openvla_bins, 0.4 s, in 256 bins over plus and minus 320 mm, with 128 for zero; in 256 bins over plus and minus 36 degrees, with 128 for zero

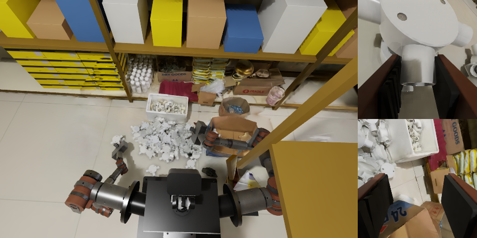R 114 56 1352, -20 -37 91, 31 -90 -30, 41. L -508 217 1606, -28 -35 89, 69 -72 -7, 23. Camera 1607, 2 -47 -88

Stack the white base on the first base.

180 121 178 94 173 126 148 128 128 128 128 128 128 0
